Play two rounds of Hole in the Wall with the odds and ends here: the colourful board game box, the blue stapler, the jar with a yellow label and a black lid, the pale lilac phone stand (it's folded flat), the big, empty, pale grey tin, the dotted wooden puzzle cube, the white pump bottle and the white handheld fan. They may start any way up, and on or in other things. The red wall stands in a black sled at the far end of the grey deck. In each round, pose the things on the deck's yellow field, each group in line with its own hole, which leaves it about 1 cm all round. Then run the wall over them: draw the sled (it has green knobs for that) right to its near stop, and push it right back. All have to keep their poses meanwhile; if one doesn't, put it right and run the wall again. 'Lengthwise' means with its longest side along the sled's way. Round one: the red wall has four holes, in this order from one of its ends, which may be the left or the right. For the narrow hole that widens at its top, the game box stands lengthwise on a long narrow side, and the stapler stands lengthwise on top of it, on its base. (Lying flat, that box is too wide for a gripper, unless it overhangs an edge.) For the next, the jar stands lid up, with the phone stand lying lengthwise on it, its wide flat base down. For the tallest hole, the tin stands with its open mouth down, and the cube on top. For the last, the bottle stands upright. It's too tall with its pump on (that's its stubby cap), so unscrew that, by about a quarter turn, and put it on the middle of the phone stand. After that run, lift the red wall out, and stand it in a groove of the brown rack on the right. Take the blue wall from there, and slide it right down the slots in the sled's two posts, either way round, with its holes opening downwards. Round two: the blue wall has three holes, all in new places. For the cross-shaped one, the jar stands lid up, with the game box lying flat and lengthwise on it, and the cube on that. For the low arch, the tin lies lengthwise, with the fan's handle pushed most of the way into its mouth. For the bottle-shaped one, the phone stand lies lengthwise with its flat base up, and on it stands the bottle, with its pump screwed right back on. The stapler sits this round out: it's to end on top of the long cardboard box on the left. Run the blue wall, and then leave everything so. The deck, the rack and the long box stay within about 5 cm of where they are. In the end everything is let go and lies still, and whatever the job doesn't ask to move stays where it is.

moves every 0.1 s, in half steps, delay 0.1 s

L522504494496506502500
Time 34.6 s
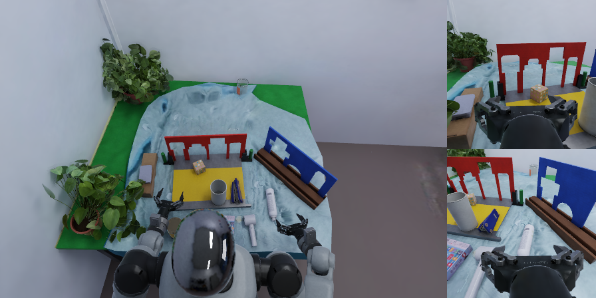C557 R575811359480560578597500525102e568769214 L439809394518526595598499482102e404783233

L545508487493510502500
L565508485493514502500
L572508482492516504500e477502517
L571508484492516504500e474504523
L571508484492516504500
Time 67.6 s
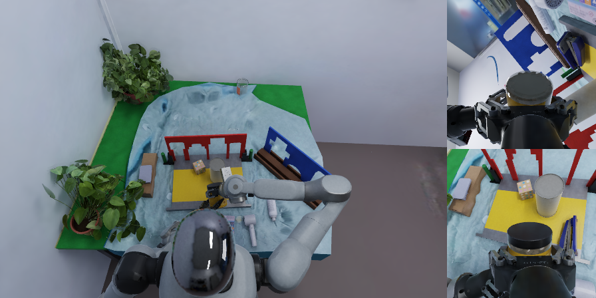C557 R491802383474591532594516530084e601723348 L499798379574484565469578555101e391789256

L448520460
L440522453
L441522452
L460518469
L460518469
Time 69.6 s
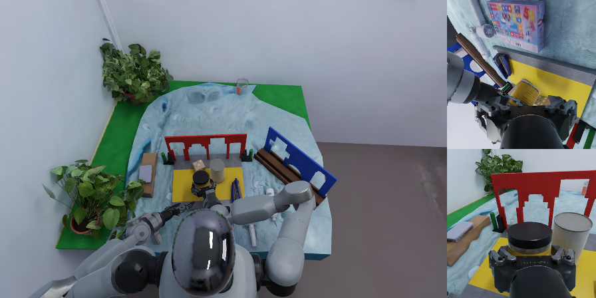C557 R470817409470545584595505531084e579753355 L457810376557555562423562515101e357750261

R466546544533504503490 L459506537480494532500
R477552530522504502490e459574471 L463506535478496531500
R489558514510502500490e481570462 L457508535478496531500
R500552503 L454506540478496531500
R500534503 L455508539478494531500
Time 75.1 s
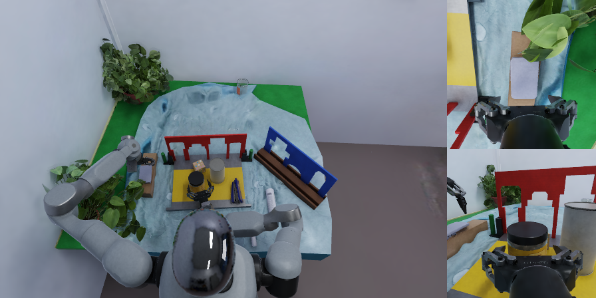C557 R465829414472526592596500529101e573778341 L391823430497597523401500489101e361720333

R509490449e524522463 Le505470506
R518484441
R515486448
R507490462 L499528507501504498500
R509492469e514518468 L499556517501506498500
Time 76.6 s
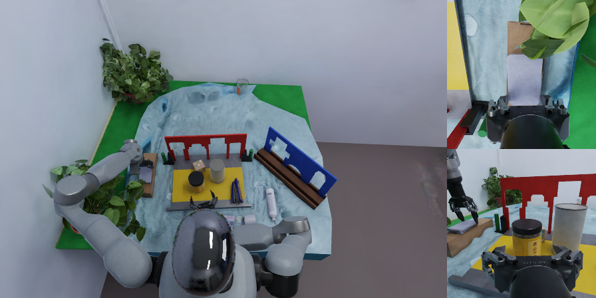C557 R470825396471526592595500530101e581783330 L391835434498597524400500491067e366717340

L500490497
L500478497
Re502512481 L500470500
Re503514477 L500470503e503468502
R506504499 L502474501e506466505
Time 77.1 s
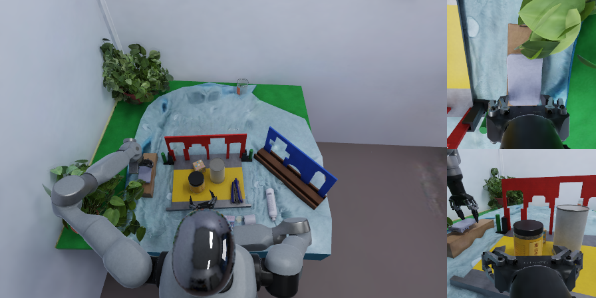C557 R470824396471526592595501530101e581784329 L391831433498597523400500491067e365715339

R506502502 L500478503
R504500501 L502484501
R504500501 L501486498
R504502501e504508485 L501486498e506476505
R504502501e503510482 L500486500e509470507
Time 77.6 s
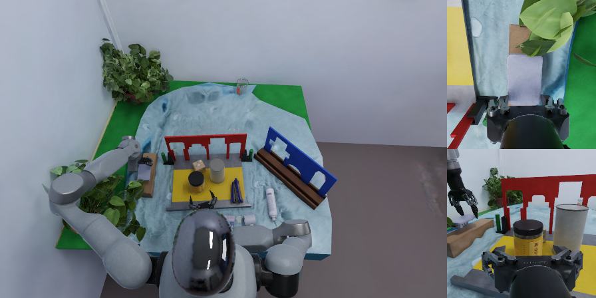C557 R470824396471526592595501530101e582785327 L391827433498597523400500491067e366710339

R504504501 L500486503
R506502502 L500492503
R503502502
R504502501
R504502501
R503502502
R503502502
R504502501
R504502501
R504502501
R504502501
R504502501
hold
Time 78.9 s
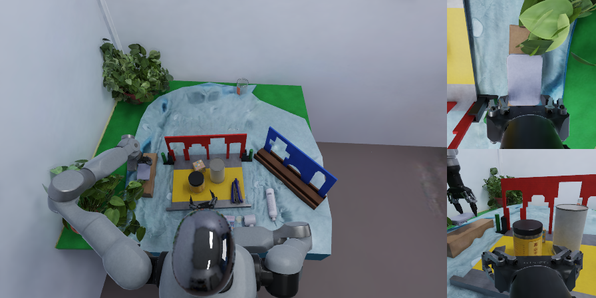C557 R470824396471526592595501530101e582786325 L391825433498597524400500491067e367707339

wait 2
R500486500506498495496 L512476494499500492490
R500472497516494489500 L523452490497502485490
R501464496518492486500 L531438489498502480490
R504466495518492486500e516496492 L541440486497500478490
R504462495519492485500e517498488 L545442481497500478490e508434486
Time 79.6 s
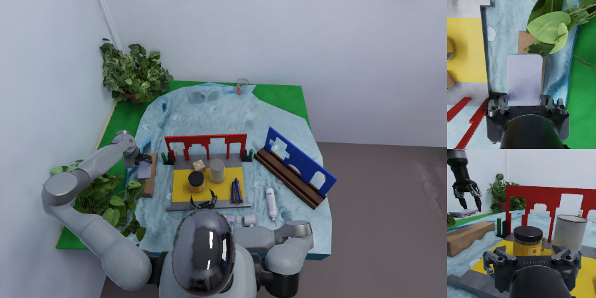C557 R470820395469521593594492533098e583785326 L395817432507597521401508492067e365705336

R504482495510496490500 L525464487499502489490
R504478495511496493500 L528470484499502489490
R503468492517492488500 L545470474496502482490
R506464492519492485500 L556458473496502479490
R505478496512496491500e514498488 L536474483497502488490
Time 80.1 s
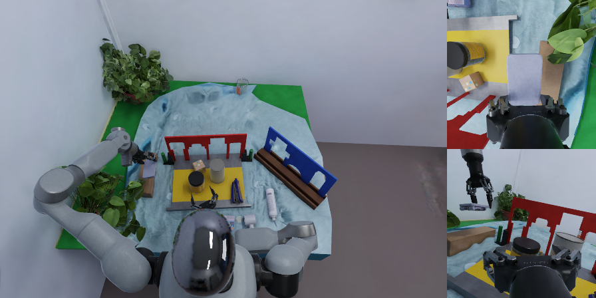C557 R471812394465510593590477536098e587783325 L405807427523595519403525492067e366693333

R505478494512496491500e516500482 L533482480497502490490
R509474489514494488500 L549480472495502484490
R509468489518492486500 L566470470496502479490
R505480494512494491500 L539482479497502488490
R506482492513494490500 L541488476498502486490
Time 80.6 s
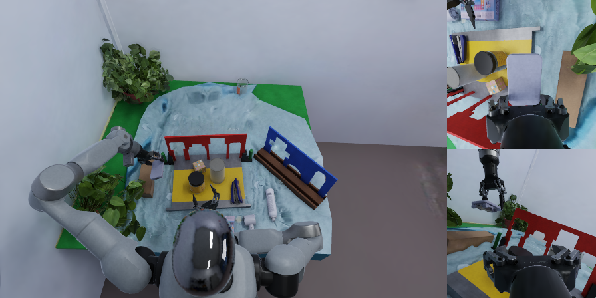C557 R473805392461500592585462537098e591780324 L419799422538591516408540493067e370684332

R507474485515492487500 L554486473496502482490
R511470483517492485500e527484491 L569480467496502479490e501490493
R506478489512494491500e517492488 L543488477497502488490
R510484490512496491500 L544490479497502488490
R512478484517494488500 L556490473496500482490
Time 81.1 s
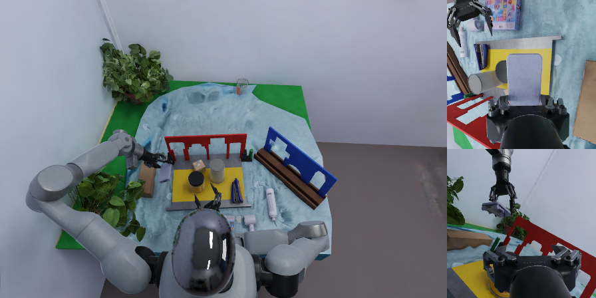C557 R475799389455493589579450536098e596776323 L431795416550585513414551493067e370682331

R515474481519492485500 L571486467496502476490e501496498
R510484487513494490500 L546492477497502485490e510488503
R511486486512496491500 L543496477497502488490
R512482479515494487500 L558494474498500483490
R516480477517492485500 L571494464496502479490
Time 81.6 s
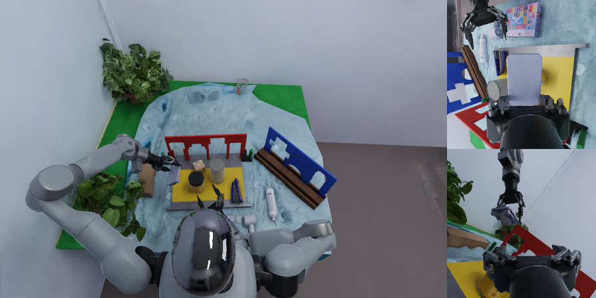C557 R478794385449486585571437532098e601772323 L444792410563577511423563493067e370681331

R511488486512494491500 L548496474497502485490
R512492484513494490500e520484488 L546498477497502485490e507500511
R516490477517494488500 L558498474496500482490e509502515
R525494474517494485500 L569504463495502481490
R515496481510496490500 L546504473495502486490
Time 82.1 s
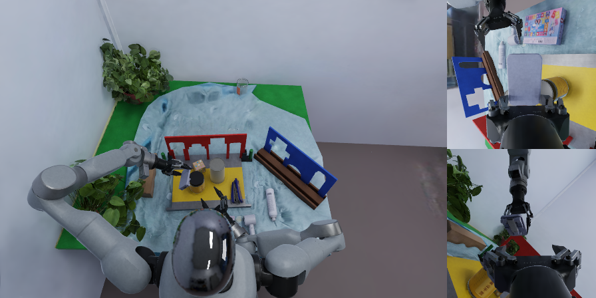C557 R481790379443479579562426526098e607766321 L459791404574567508434574492067e370683332

R515500484513496490500 L547504476497502485490
R514502475517492488500 L558504474498500480490
R523510477517494485500 L565508465495502481490e507520523
R515508487511496489500 L545506474495502486490e512510520
R510510490509496492500 L538508481497502488490
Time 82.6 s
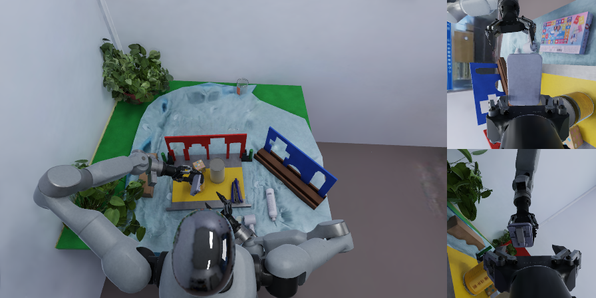C557 R485790374436476573553417519098e612761319 L472792398583556505445583490067e371688336

R509512492511496493500 L533512483497500488490
R511516493509496492500 L532516482497502490490
R508512493508498493500 L527510485499502492490
R505508496506498495500 L521508489498500493490
R505508496505498496500 L517508491e512502514
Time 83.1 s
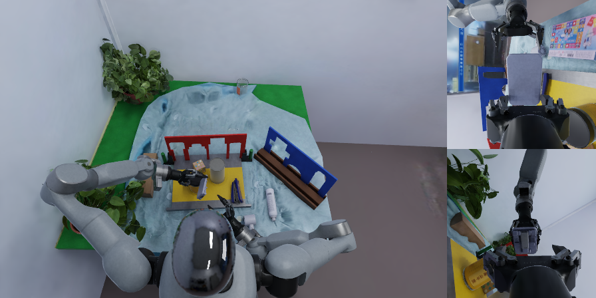C557 R487792371433474569548413514098e613759319 L479794394587548504452587490067e372691340

R504508498e505502491 L516506492499500494490e513500515
R504506498502500497500 L515504491
R504506498502500497500 L509508492498500496490
R504506498505498496500 L512506491
R502506497 L512506494498500496490
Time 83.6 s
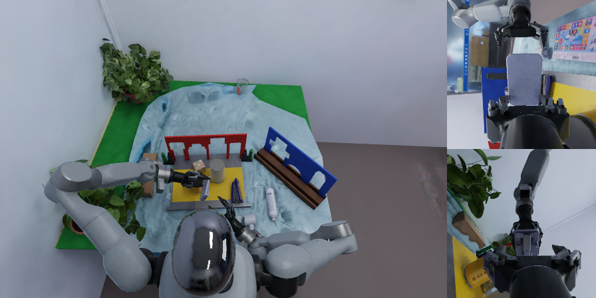C557 R487793371431474568546412512098e614759318 L482795393589545503455589489067e374692342

R503504500 L508502496
L502502497
hold
hold
R499500504503496500500
R498498506504490501500
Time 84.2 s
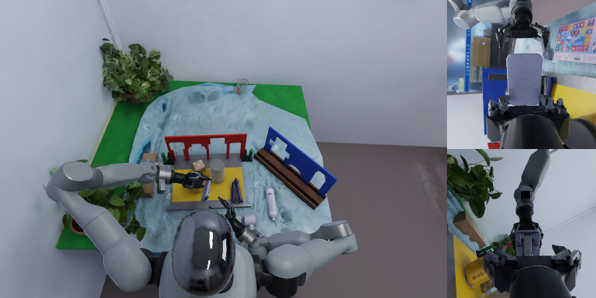C557 R488794370430473566545411511098e614759318 L484795392590544503457589488067e375693343

R491496515507484501500
R486496522510480500500
R479494524507488501500
R477494523
R475490513
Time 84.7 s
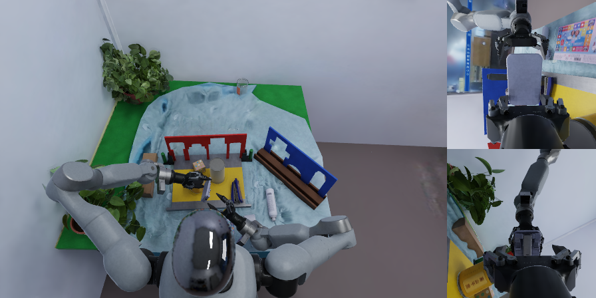C557 R486793374424469557544411511098e613757322 L484795392590544503457589488067e374693343

R480490512
R484494511
R487494507
R487494507
R487494507
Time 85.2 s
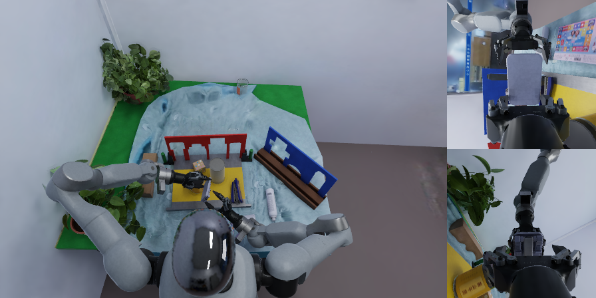C557 R481791376423469556544411512098e611758324 L484795392590544503457589488067e374693343

R487494507
R487494507
R491496505500498500460
R495498504500498500460
R498500503500500500460e501506493
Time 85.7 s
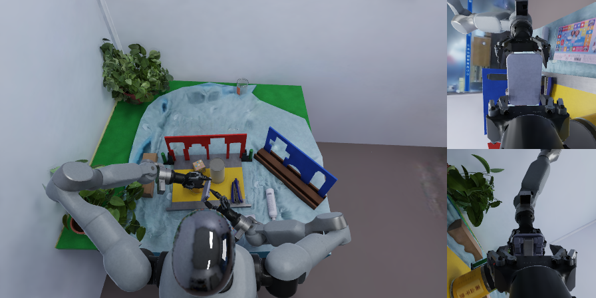C557 R479790378423469556544411512079e610758325 L484795392590544503457589488067e374693343

R497498500500500500460e501508493
R497496500502500501460
R497498500502500501460
R499498502500500500460
hold
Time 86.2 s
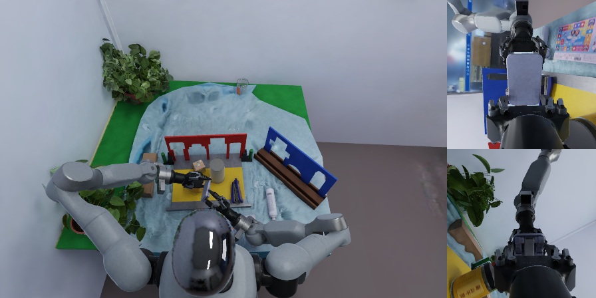C557 R479791378423469556544411512067e610759325 L484795392590544503457590488067e374693343

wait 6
L500500500500502500520
L500500500500502500520
L500502500500500500518
L499500504502498501507
L499500504
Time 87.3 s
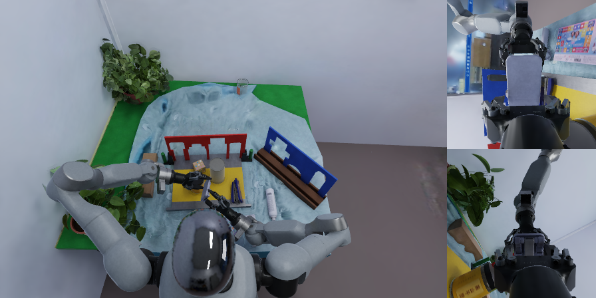C557 R479790378423469556544411512067e610759325 L484795391590544502457589488086e375693344

L499498504
L498500506
L498500506
L484492505
L468486503
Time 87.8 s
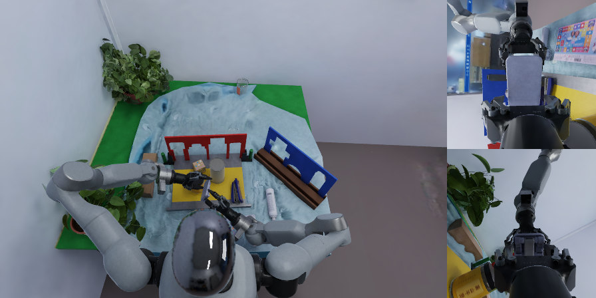C557 R479790378423469556544411512067e610759325 L484795391590544502457589488087e374693343

L448476502
L438470502
L444470504
R498504503502500491490 L451488518499496507500
R494508508502498481490 L454504530498494516500e518462499
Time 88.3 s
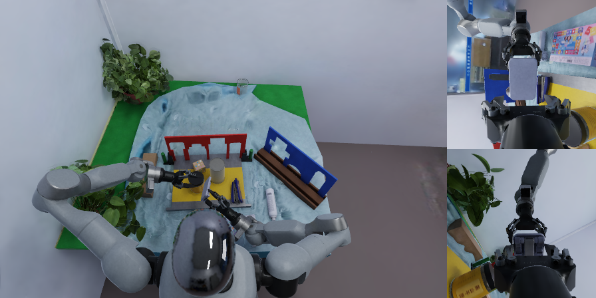C557 R479791378423470556543411512067e610758325 L472790391589545502456589488087e369690335

R493508515502496468490 L463524547495492526500e548446527
R494508521504496462490 L473540558493490535500
R497498513504498478490 L486526537496494522500
R496500512502498478490 L485526539498494522500
R492514514501498466490 L478540551495490529500
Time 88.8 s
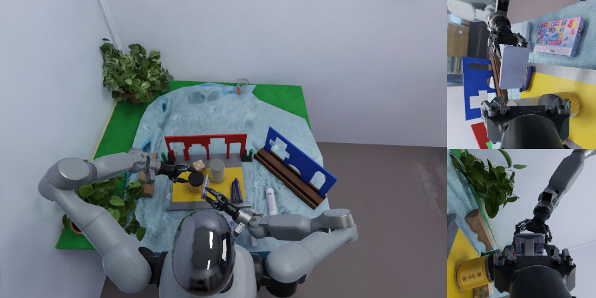C557 R477794381416489554520403511067e614750326 L465796400578562505440577480087e379680340

R496498515504498478490e511478496 L488526539497494520500
R493498512503498477490e510480497 L483528538496492522500
R494514518501498466490 L478544548494488531500
R496494515503498480490 L488526539498496522500
R495494514504498478490 L483528538497494520500
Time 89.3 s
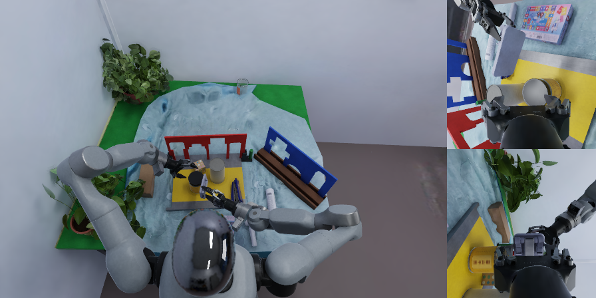C557 R475797385415510552495401510067e615743328 L462804410562578507426561472087e393675348

R493512515501496466490 L476540550492490529500
R492496514504496478490 L489526540496494522500
R490496513504496478490 L485526542498494522500e534514524
R492512517501498466490 L476540550494490531500e543524533
R489496514504498478490e490486520 L494524541497494520500
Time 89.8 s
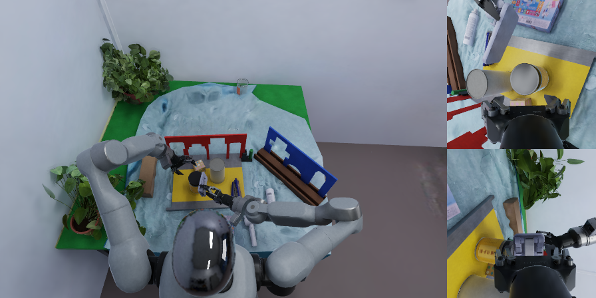C557 R474800388419530550470405509067e614737332 L457812419543590505417542463087e406676355

R487496510504496478490e486488522 L492522547500494520500
R492514514501496466490 L477536553495490529500
R489494514504496478490 L489526540497494520500e519538525
R488492516504496478490 L486524547497494520500e506548525
R494512518503498467490 L480534555494488528500
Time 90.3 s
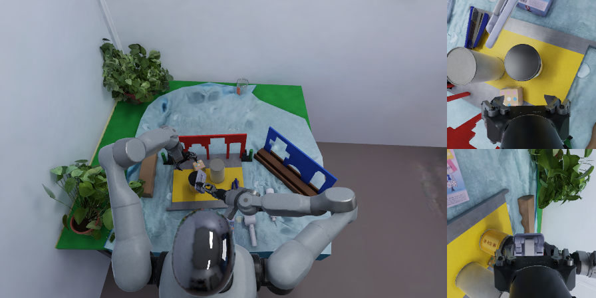C557 R472800391425545549451413505067e610732339 L455819427525597503412524459087e416682362

R491498515504498478490 L499524544498494519500
R492500517503496477490 L492522549500494520500e523556523
R497512520501498466490e454478543 L474534556497488530500e530586530
R485504526505496461490e434472555 L497526540498492519500
R484506523505496461490 L504504524
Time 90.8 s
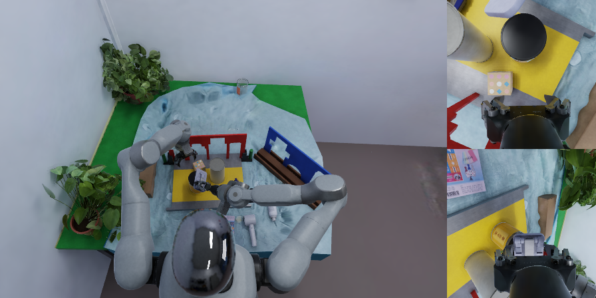C557 R471804395441565548427431504067e598724351 L451828437501600498413500451087e424698369

R485504526505494461490 L493494512
R486506527505494461490 L496498505e472516501
R490508530505496461490 L496498505e467520500
R491510528503496460490
R491508528505496458490
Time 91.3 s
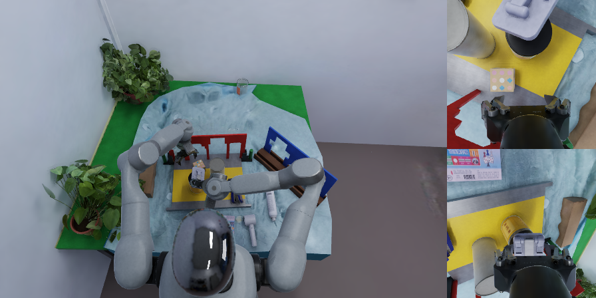C557 R468807400465581548408461499067e577715363 L450828439500600499413499450087e422702370

R490506530506496459490e405494528
R489508527505498461490e407508522 L498500503e480514500
R489512524504498462490 Le477516500
R489518517501498476490
R497522513501500488490
